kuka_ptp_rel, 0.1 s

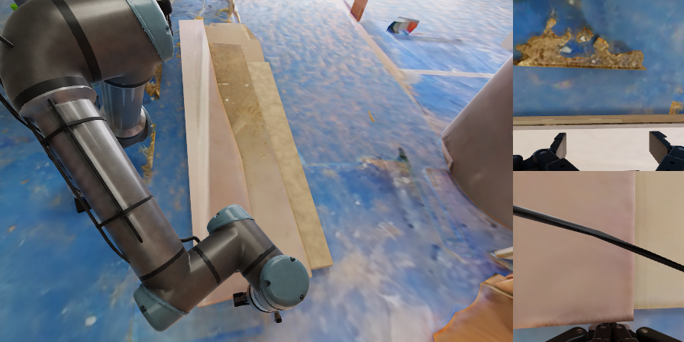R joints 12 -60 94 -117 -86 31, 276 -787 39, 4 14 -99, 95 -32 0, 0. L joints 80 -96 123 -125 -91 9, 450 285 163, 12 -4 -99, 32 95 0, 88. Camera 127 -884 755, 39 49 -78, 86 -50 11

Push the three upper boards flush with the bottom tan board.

R: PTP_REL {A1 0.13, A2 -0.21, A3 0.34, A4 -0.15, A5 0.02, A6 0.13}
R: GRIP(0.5)
L: GRIP(87.5)
